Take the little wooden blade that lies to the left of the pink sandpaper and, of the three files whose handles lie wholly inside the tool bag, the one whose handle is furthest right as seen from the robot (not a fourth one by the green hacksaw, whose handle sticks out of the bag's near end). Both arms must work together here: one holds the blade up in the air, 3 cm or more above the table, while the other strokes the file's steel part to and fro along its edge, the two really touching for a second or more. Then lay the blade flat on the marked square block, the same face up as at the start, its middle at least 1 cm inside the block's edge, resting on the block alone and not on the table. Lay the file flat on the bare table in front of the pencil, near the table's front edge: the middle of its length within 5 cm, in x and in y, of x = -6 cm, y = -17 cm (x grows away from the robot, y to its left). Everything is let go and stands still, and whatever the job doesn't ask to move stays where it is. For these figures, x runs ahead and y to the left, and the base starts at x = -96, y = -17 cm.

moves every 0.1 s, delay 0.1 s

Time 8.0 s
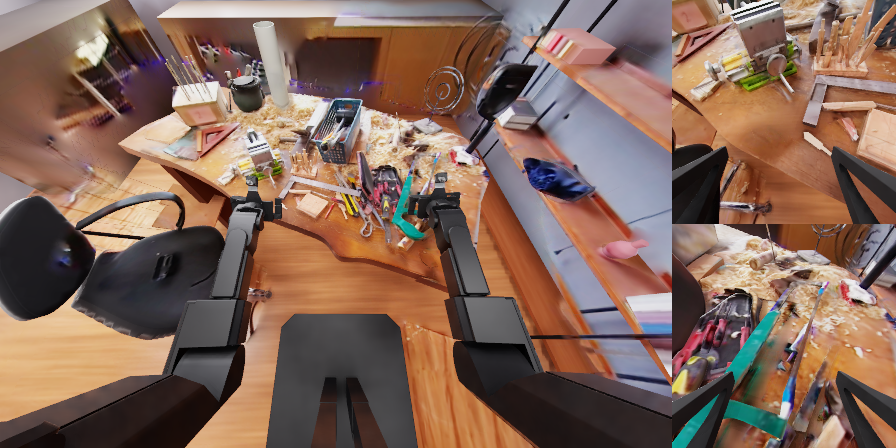C560 R582630355512551585599484495099e585608237 L442632354490554583599514503099e437609236

B519491506
B519491506
B519491505
B519491505
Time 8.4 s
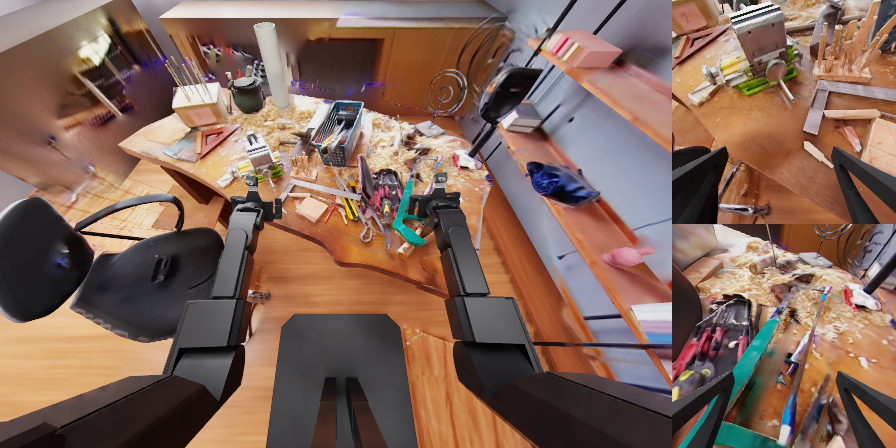C560 R577629354511551585599484497099e581607236 L436631350488554583599514504099e434607233

B519491505
B519491505
B519492505
B519492506
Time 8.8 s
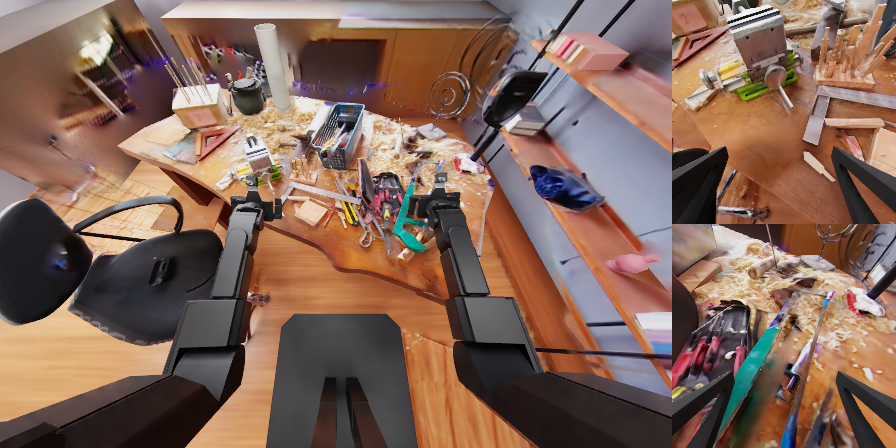C559 R579626353512551585599484496099e582604235 L439628351489554583599514504099e435605234

B519491506
B519491505
B519491505
B515493504
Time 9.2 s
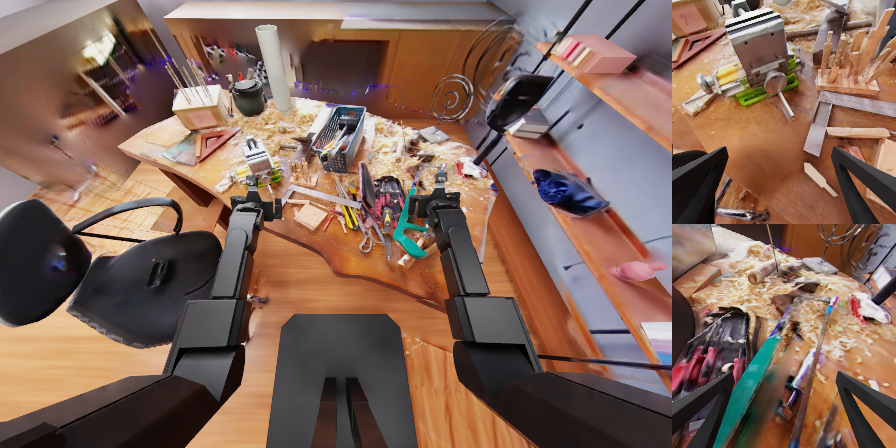C560 R581629353512551585599484495099e583607235 L440632352490554583599514503099e435608235

B510495502
B506497501
hold
hold
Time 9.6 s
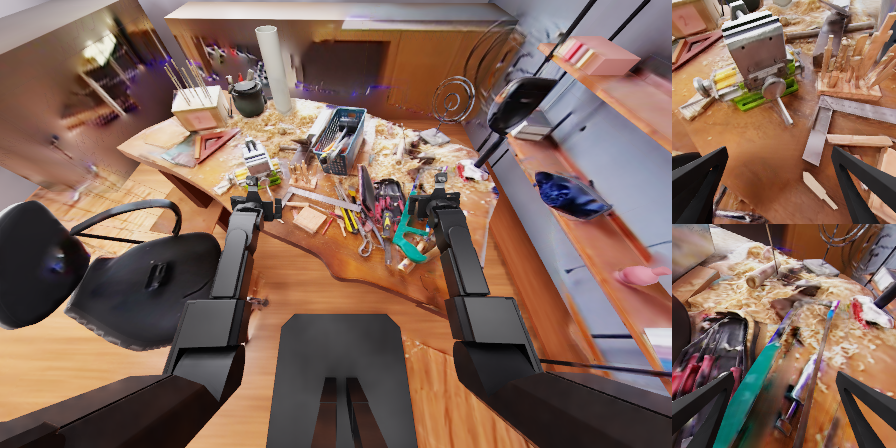C560 R578627353511551585599484496099e582605234 L438630350489554583599514504099e434606232

hold
hold
R495500501495501499460 L503502497496497495460
R491502502490501499460 L505505494492495491460
R482497509487501499460 L510505492489492485460
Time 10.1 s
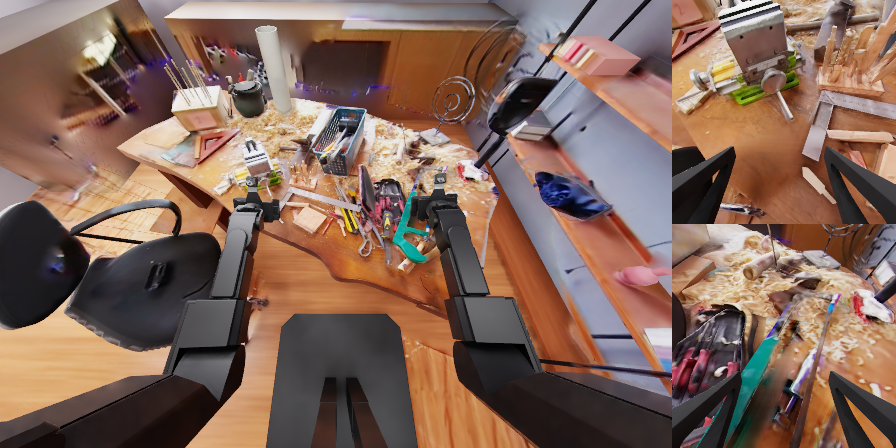C560 R579629351513557581598483496075e581605235 L438632348489560579599511505075e435606232

R476495513485501498460 L513504492487490481460
R473496513484501498474 L514499496487489480476
R474499511483502498490 L513498497487489481492
R476500510483502499500 L512499496488488481500
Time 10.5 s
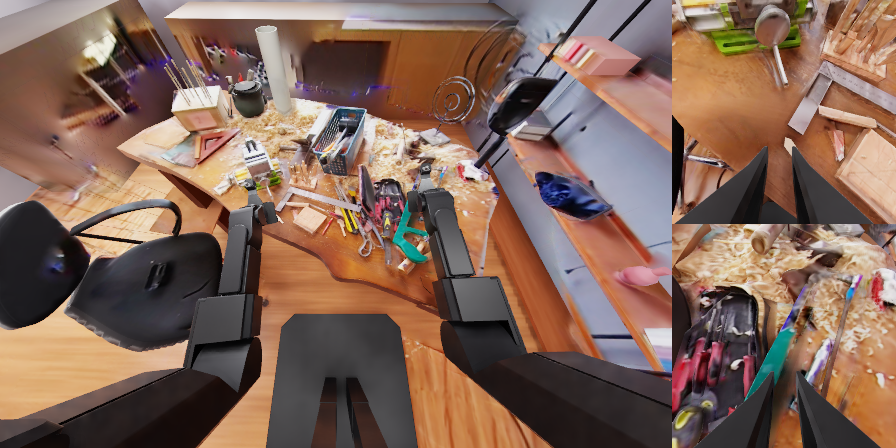C560 R571630353518575564598479498021e577604246 L442638342497579561597489519023e443607235

R475500511483501499500 L512502494487488481500
R478501511482502498500 L513505495484487486500
R480503510482502498500 L513507498482485490500
R483506509482501498500 L516508502481484496500e511493533
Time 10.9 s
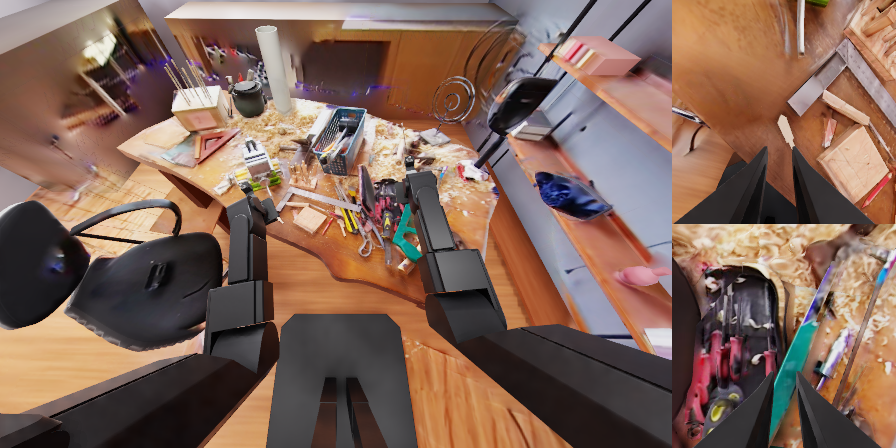C560 R564632355522589541597476500021e571601259 L445640338505591541587476542023e450607241

R487509507481502497500 L516509503480484500500e507491536
R494512505483502497500 L515508504482490503500
R497513504485501499500 L512506505485490503500
R501511501488501499500 L512506503488493502500
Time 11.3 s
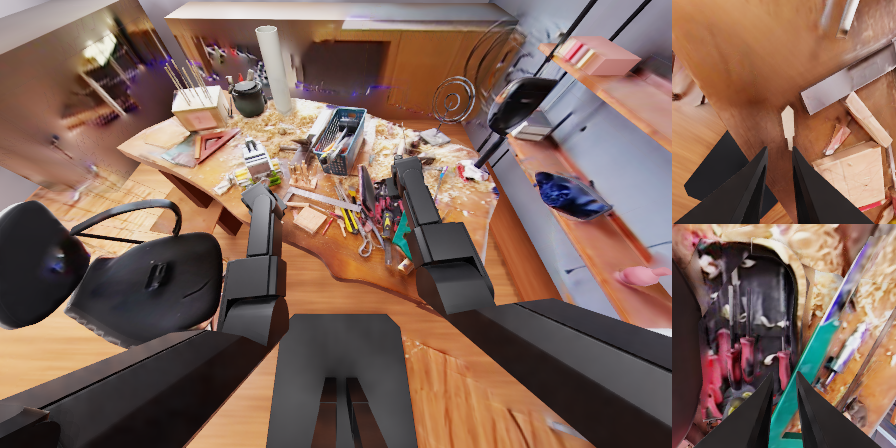C560 R561637357526596515596473504021e567595272 L448644337496599513573494568023e454604254

R501508502492501499500 L513505503491496500500
R498502503496500500500 L507502502496498501500
R497498503 L505500503e496497505
R496496503 L505499502e496498503
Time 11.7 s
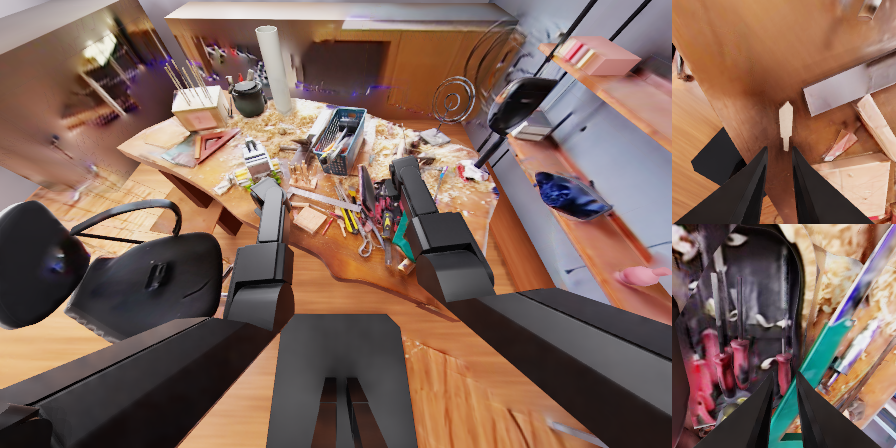C560 R562640356527596507596473506021e567593275 L451645337495600505570499572023e456602259

R497496503 L501499502
R497495504 L495498501
R497495504 L495499501
R497496503 L496499502
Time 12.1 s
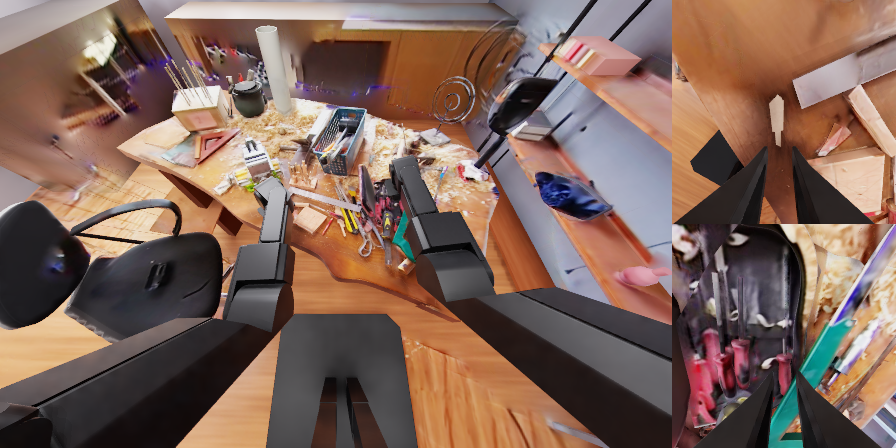C560 R561639357527596507596473506021e567593276 L453645337495600506571499570023e455602259

R498498501 L498499501
L499498501
L500498502
L500498502
L500498501
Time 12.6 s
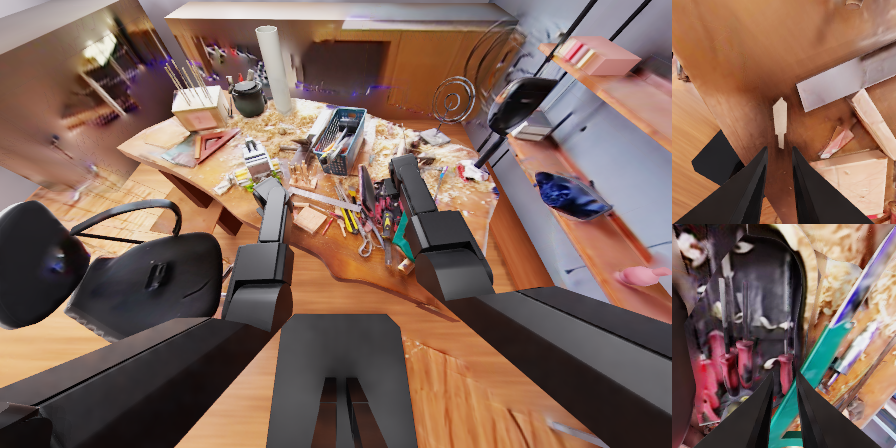C560 R561639357527596507596473506021e567593276 L452645337495600506571500570023e455602260

hold
hold
R501505501 L499502500498500498500
R502509501 L499505500497499497500
R502508500 L499504501498499497500
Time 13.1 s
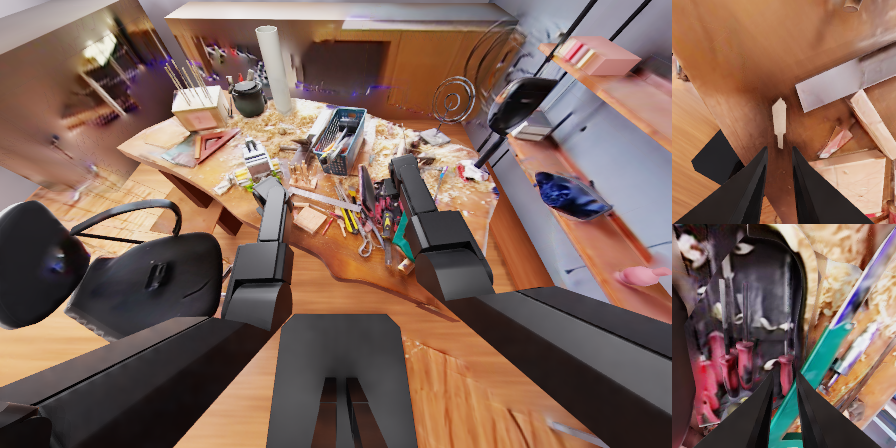C560 R561640357527596508596473506021e567593276 L452646338496600504571500571023e455602260

R503507500 L500505500
R503506502 L501505499
R504507501 L501506498e492499501
R503504501 L501504499e491498502
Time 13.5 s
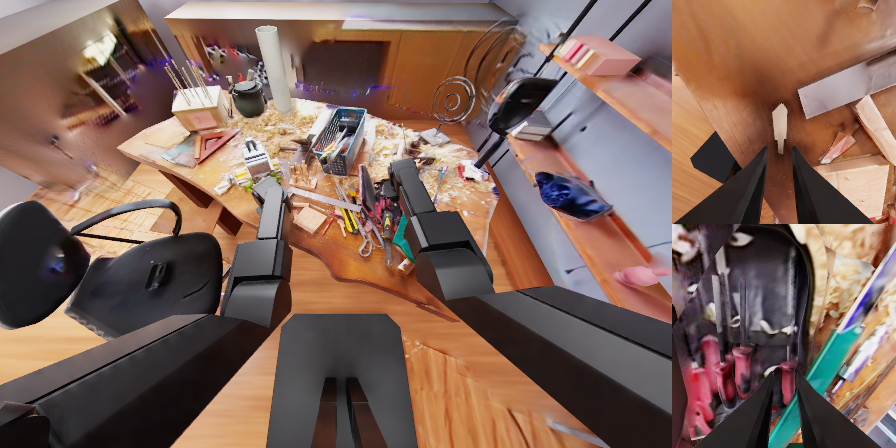C560 R561643357527596507596473507021e567592276 L452647338499600504570498571023e454601261

R504504501 L497504499499501502500
R504505502 L501505499
R504505501 L504504499
R504503500 L504502499
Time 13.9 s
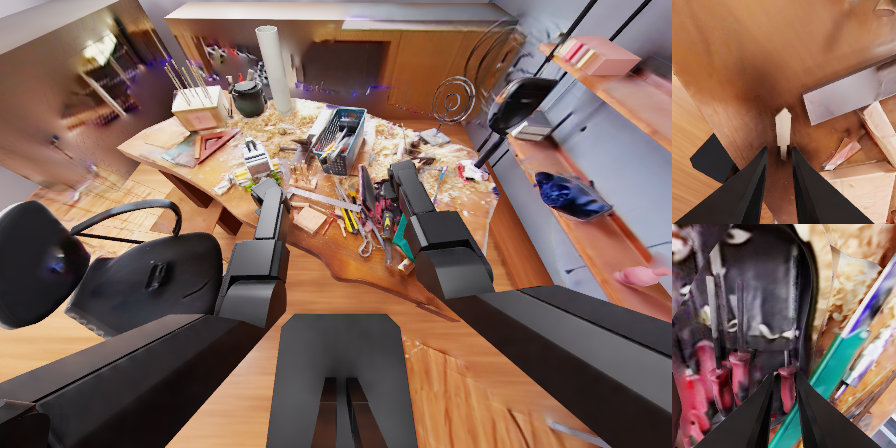C560 R561645357527596507596473507021e567592277 L450648338498600503570499571023e452601261

R503500501 L504501500
R503499502 L504501500
R503499502 L504501500
R503499501 L503501499
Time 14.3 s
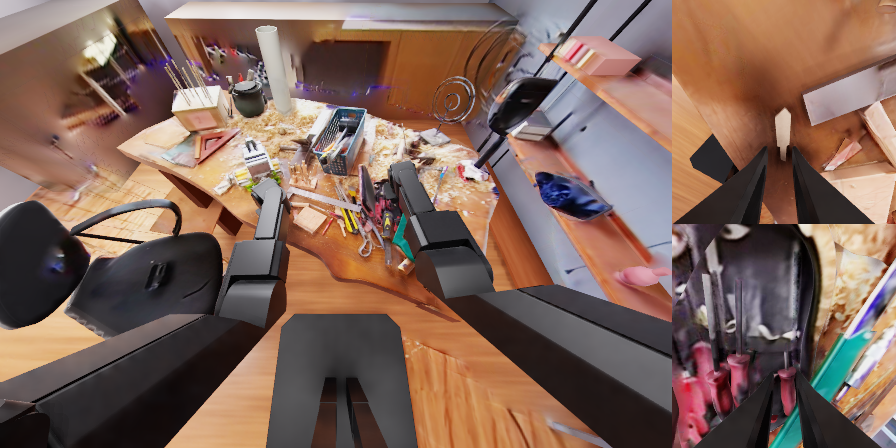C560 R562645358526596507596473507021e567592277 L451648338498600503570499572023e452601261

L502501499
L502501499
L502501499
L502501499
L502501499
L502501499
L502501499
L502501499
L502500499
R500501500 L502500499
R500502500 L502501499
hold
L502501499
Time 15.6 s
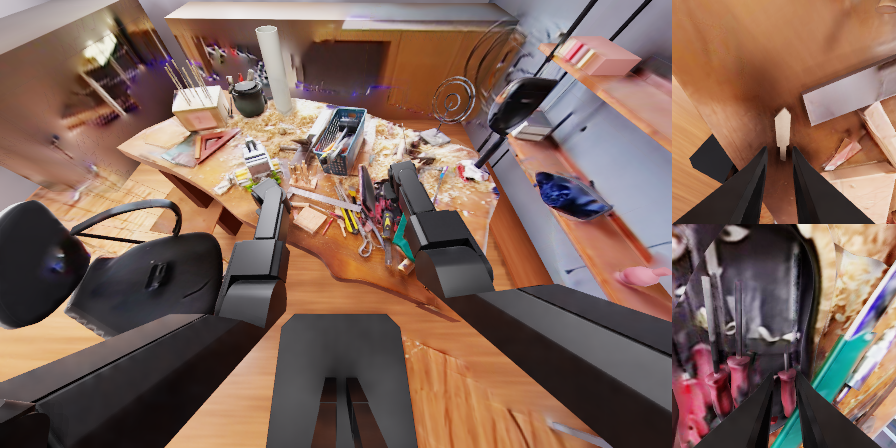C560 R562645358526596507596473506021e567592277 L451648338498600503570499572023e452601261

hold
hold
hold
hold
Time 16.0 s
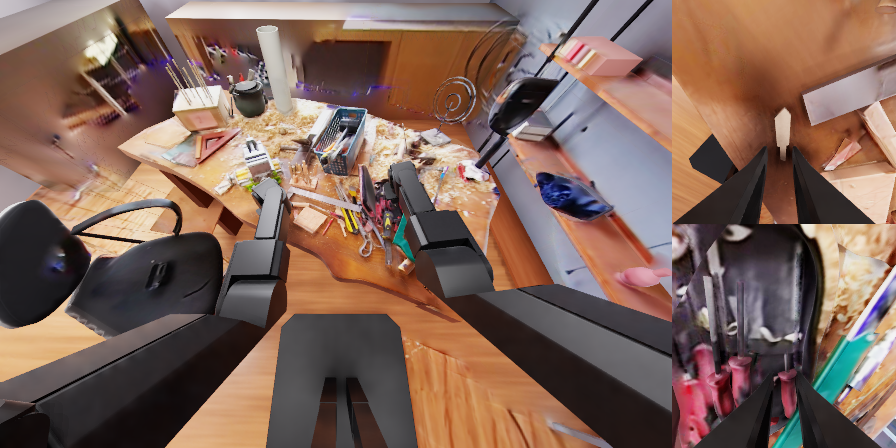C560 R562646358526596507596473506021e567592277 L451648338498600503570499571024e452601261

hold
R500500500500499500479 L500500500500500500477
R500499500500499500479 L500500500500501500477
R500500500500500499485 L500498501500501500489
R500500500500500499485 L500498500500501500493
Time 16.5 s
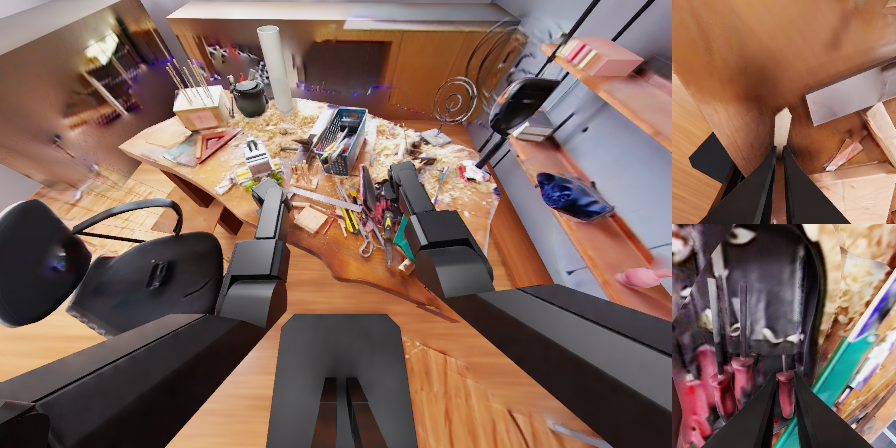C560 R562646358526596507596473506016e567592277 L451648338498600503570499572008e452601261

R500500500500499500485 L499499500500501501493
L499499501500500501493
R494499499 L499490501504502504493
R488499499 L500482501507504507493
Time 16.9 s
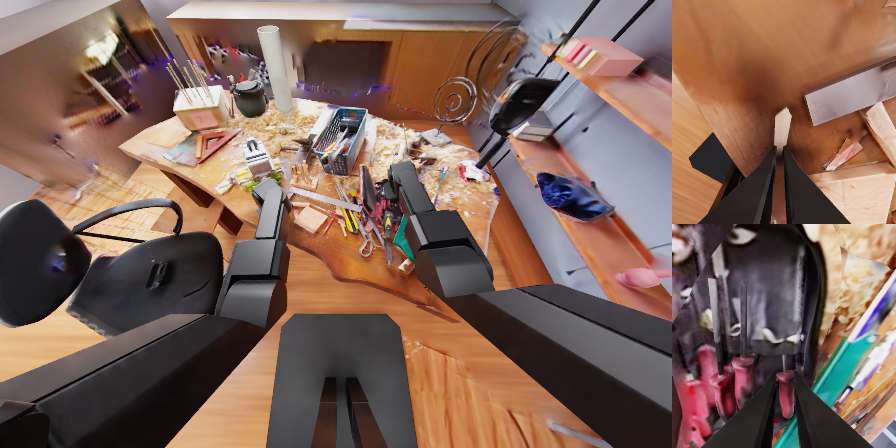C560 R562646358526596507596473507016e567592277 L451648338498600503570499571008e452601261

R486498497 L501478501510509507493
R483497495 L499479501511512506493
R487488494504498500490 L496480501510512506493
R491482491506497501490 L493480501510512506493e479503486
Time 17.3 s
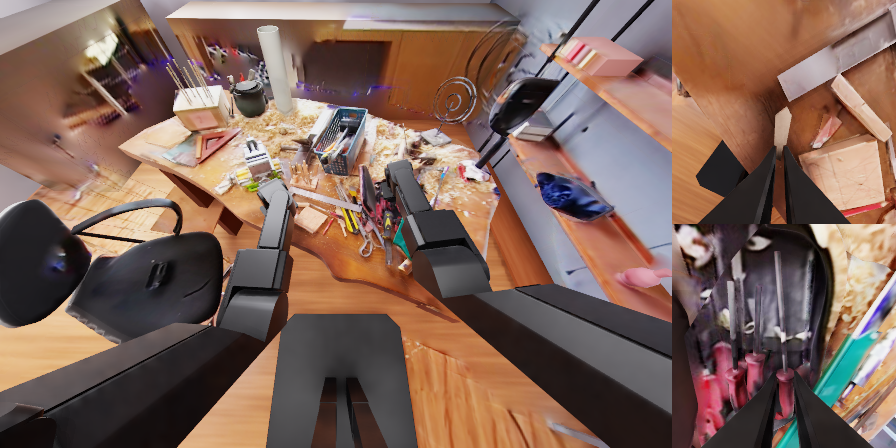C560 R559643358526596508596473506016e565593276 L455643338493599513579498561004e452603257

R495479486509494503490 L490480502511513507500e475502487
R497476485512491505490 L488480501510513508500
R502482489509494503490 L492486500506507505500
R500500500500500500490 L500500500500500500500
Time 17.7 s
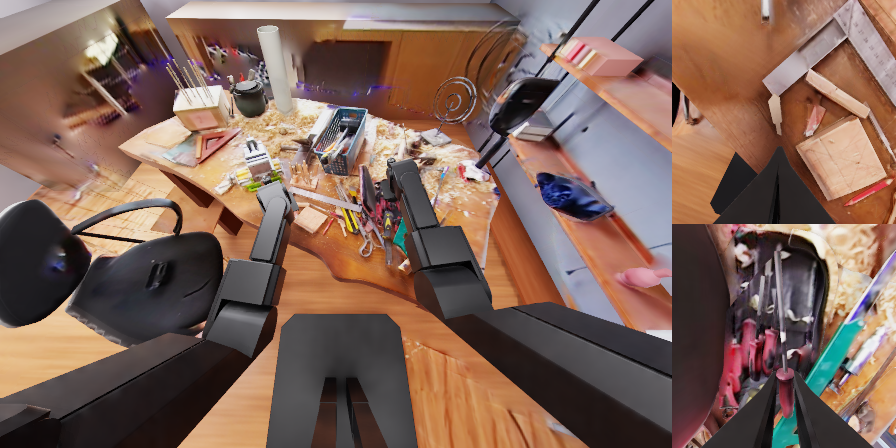C560 R556635354520596521597477511016e567597268 L456639338491597524589497546000e447604252

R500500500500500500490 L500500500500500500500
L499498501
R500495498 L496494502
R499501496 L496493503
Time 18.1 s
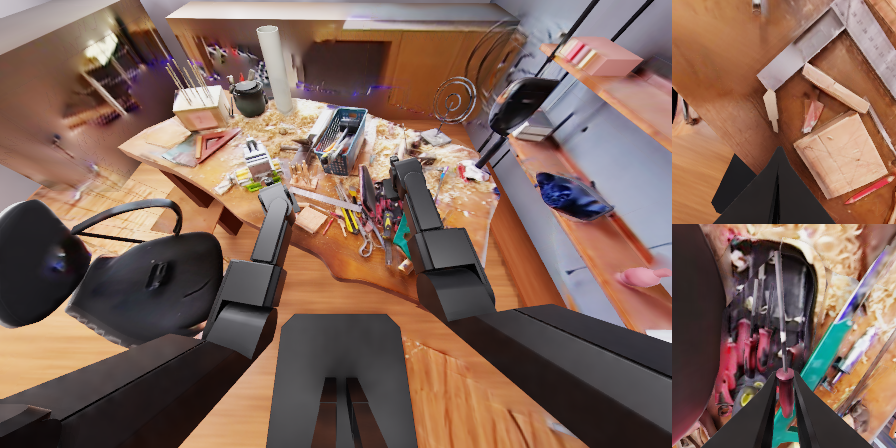C560 R557634355520595522597477511016e568598267 L457640337491597523589497545000e447604252

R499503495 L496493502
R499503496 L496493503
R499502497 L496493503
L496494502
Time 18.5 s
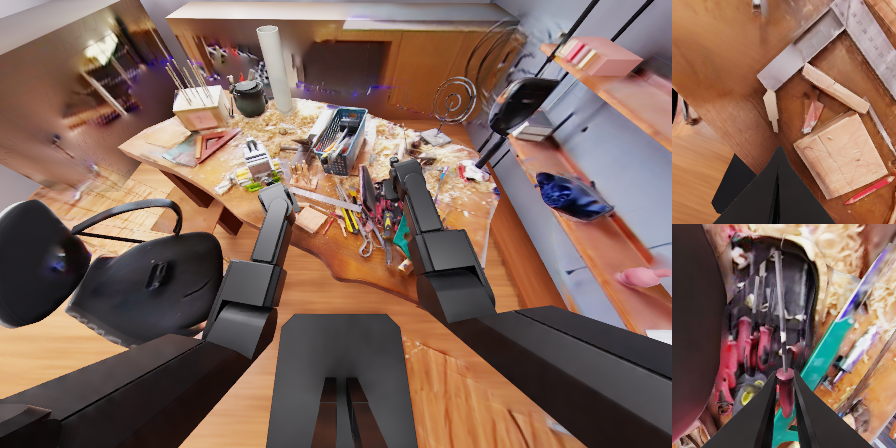C560 R557634354520595522597477511016e568598267 L457640338491597523589497545000e447604252

L496495502
L497497501
L496498500
L496498500
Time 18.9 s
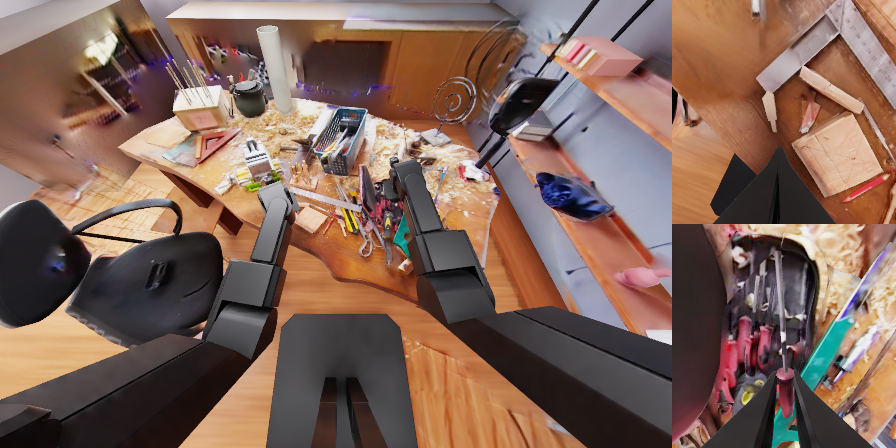C560 R556634354520595522597477511016e568598266 L457639338492597525589496545000e447604252

L497499500
L498500500
hold
hold
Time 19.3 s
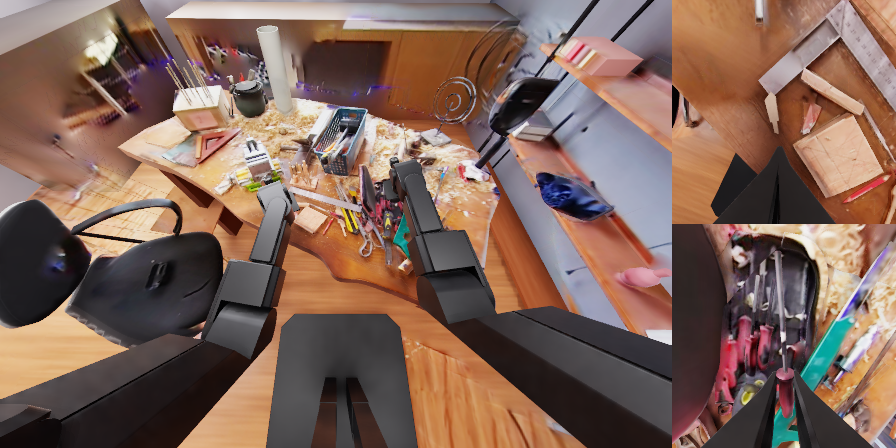C560 R556634354520595522597477511016e568598266 L457639338491596525589497545000e447604252

L497504502498497500524
L494507504497495500524
L495508505497495499519
L498503505498496499500
L499503505498496499500
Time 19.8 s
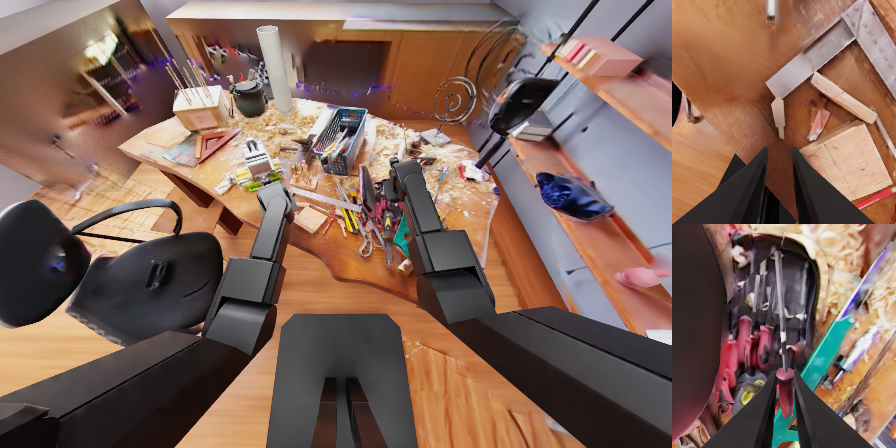C560 R556634354520595522597477511016e568598266 L455641339489597522587499549023e447604254

L500505506498496498500
L500506506497495498500e499495512
L502506505497495498500e499495512
L502504505
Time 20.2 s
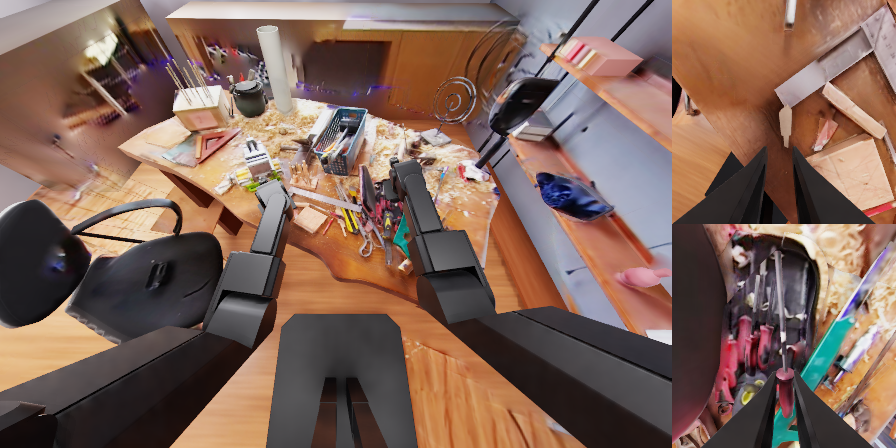C560 R556634354520595522597477511016e568598266 L453642340489598519584499555024e447603256

L500502503
hold
hold
L501500502
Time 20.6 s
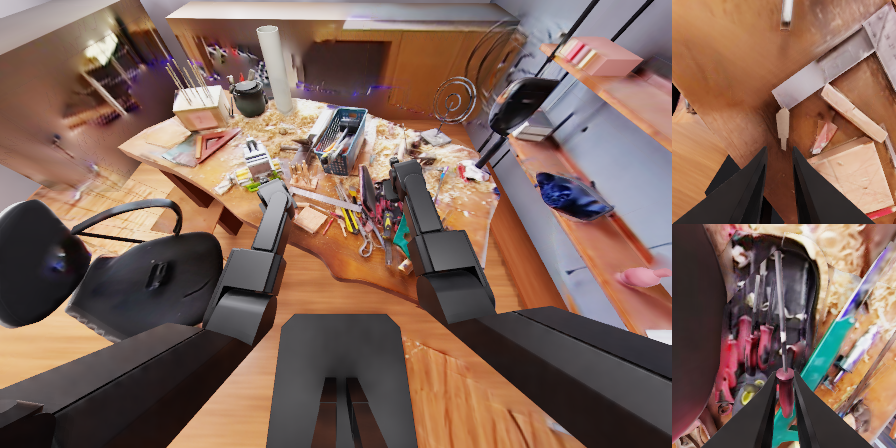C560 R556634354520595522597477511016e568598266 L453643340489598518583500555024e447602258

L500499502
hold
hold
hold
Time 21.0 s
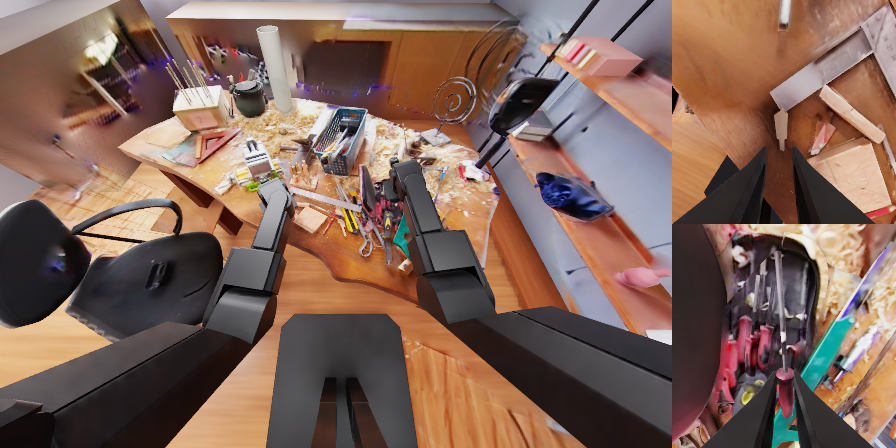C560 R556634354520595522597477511016e568598266 L453643341489598517583499555024e447602258

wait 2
L502504499498499498500
L504507498495498496500
L503507498496499497500
L503506499
L503508498
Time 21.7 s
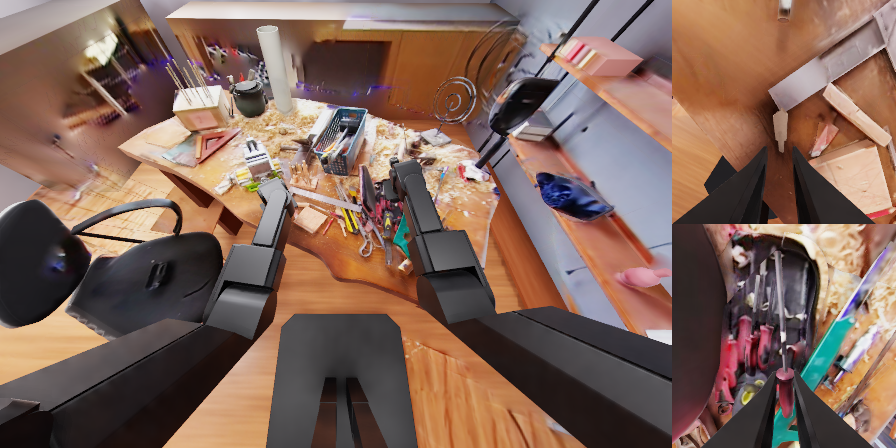C560 R556634354520595522597477511016e568598266 L454645341492599513582499557024e446601260

L503508498e498499502
L503508498e496498502
L500507499
L500504499
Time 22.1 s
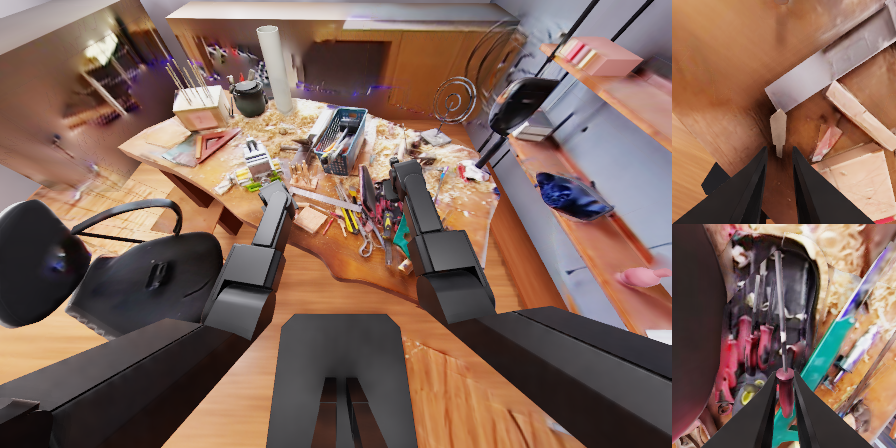C560 R556634354520595522597477511016e568598266 L454648340493599513582498557024e446601260

L502501499
L502501499
hold
L502501499
L502500499
L502501499
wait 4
L501500499499500500476
L501500499499500500476
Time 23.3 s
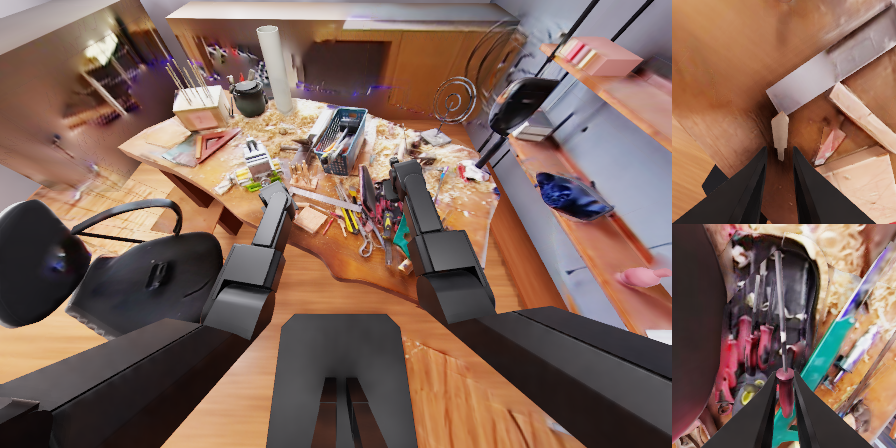C560 R556634354520595522597477511016e568598266 L454648340492599513582499557018e446601260

L501500500500500500489
L501500501500500500493
L502500500500500500493
L501500500500500500493
R500496498502498501490 L502491500504503503493
R500491496504496502490 L503481501508506505493
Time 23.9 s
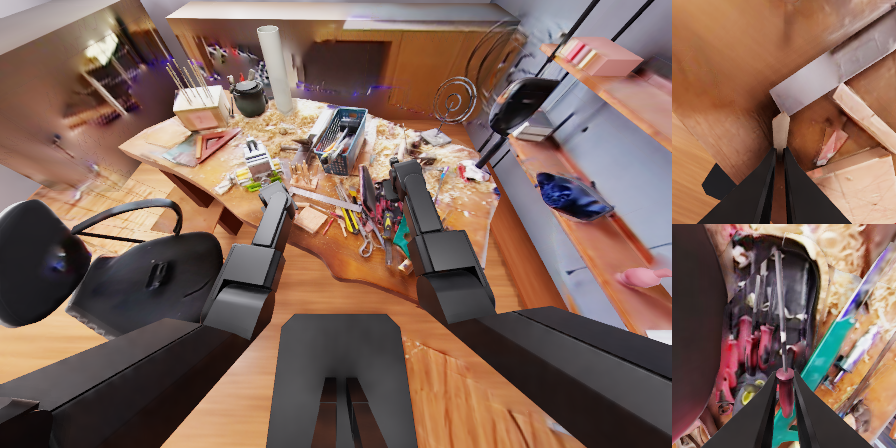C560 R556634354520595523597477512016e568599266 L454648340492599513582499557008e445601259

R503489494505496502490 L504477501510511504493
R506488494506497502490 L502480498509514503493
R505487495506497502490 L497482497508515503493
R504487494506496502490 L497482498508515503493
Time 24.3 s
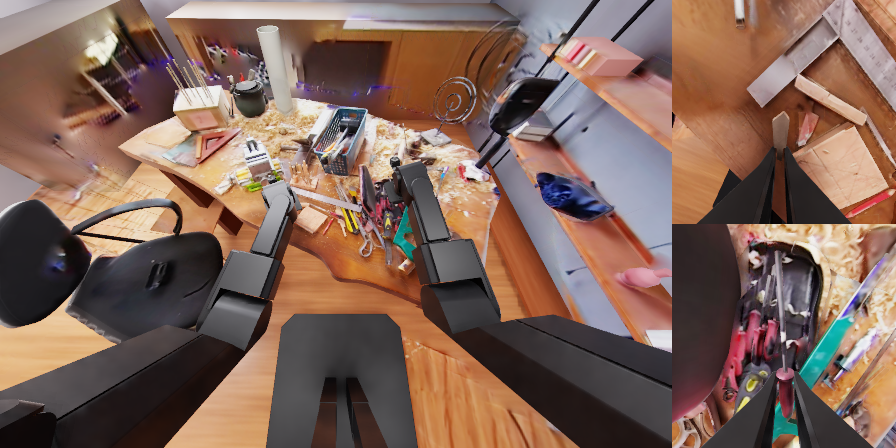C560 R555631351514595529596480517016e570600262 L458641341491597524591498541008e443602256

R505487495506496503490 L499481499508515503493
R506487494505497503490 L501481498508515502493
R507487494505497502490 L500482498508515502493
R506486495506497502490 L499482497508515503493e472495491
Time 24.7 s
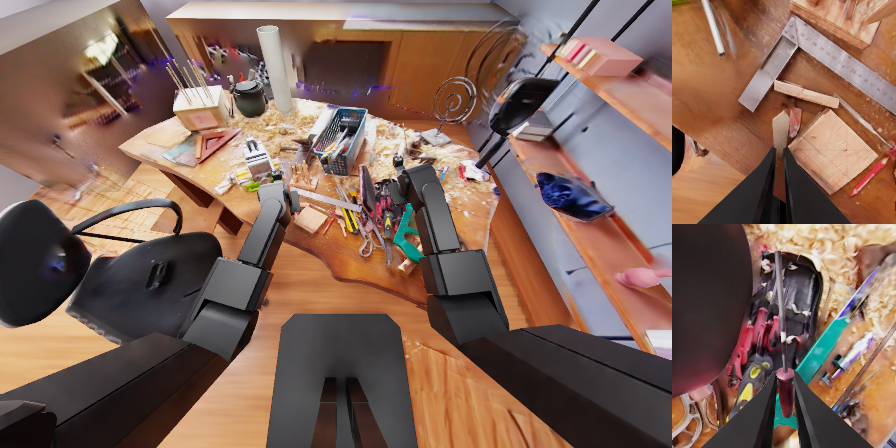C560 R555627348508593536596483523016e573602257 L460635342495593535598498519008e437602253

R506491497504499501490 L497488497505509502493e479495495
R506496499 L495493497502503502493
R504499501 L498497497
R505499501 L498497498
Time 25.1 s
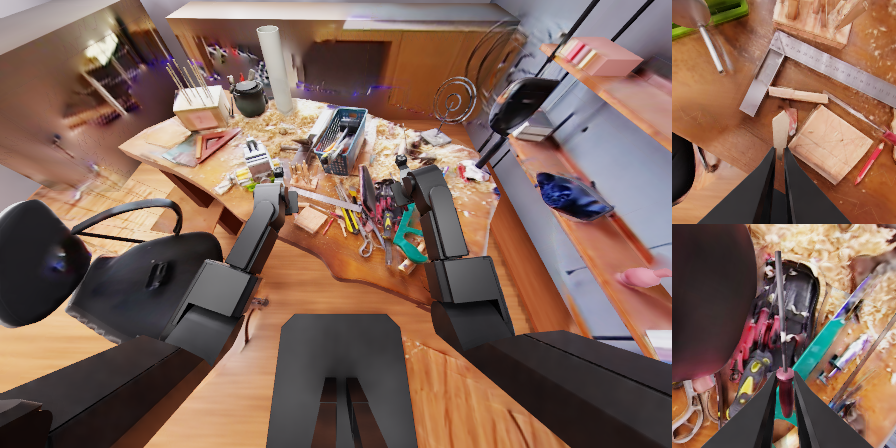C560 R555624347506591540596483524016e575602254 L459632342497592540600500508008e431601252

R504499500 L498497498
R503499500 L498497498
L499498497
L499499498
